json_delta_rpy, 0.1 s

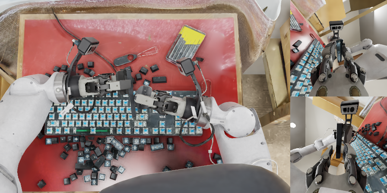R 386 14 151, 30 94 14, 38 1 -93, 33. L 421 36 162, -8 -98 19, -35 20 91, 17. Camera 190 18 1005, 22 -2 -97, -11 -99 0

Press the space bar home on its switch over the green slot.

{"right": {"position": {"x": 0.5, "y": 1.8, "z": 0.5}}, "left": {"grip": 0.02}}
